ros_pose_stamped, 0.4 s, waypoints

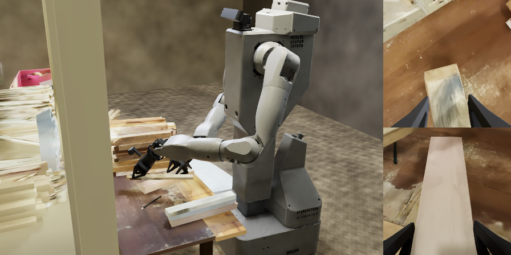R 424 -83 42, 80 29 -53, 35 -94 1, 62. L 627 -21 99, 54 -35 -77, -55 -84 0, 43. Camera 946 1710 979, -31 -89 -34, -94 33 0
right_pose: {position: {x: 0.4242, y: -0.0833, z: 0.0418}, orientation: {x: -0.860, y: -0.157, z: -0.479, w: 0.082}}
right_gripper: {position: 0.0615}
left_pose: {position: {x: 0.6274, y: -0.0214, z: 0.0990}, orientation: {x: 0.902, y: -0.269, z: 0.325, w: 0.095}}
left_gripper: {position: 0.0428}

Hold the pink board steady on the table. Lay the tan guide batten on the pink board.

right_pose: {position: {x: 0.4211, y: -0.0806, z: 0.0382}, orientation: {x: -0.863, y: -0.159, z: -0.472, w: 0.085}}
right_gripper: {position: 0.0205}
left_pose: {position: {x: 0.6551, y: -0.0720, z: 0.0823}, orientation: {x: 0.892, y: -0.295, z: 0.325, w: 0.108}}
left_gripper: {position: 0.0000}
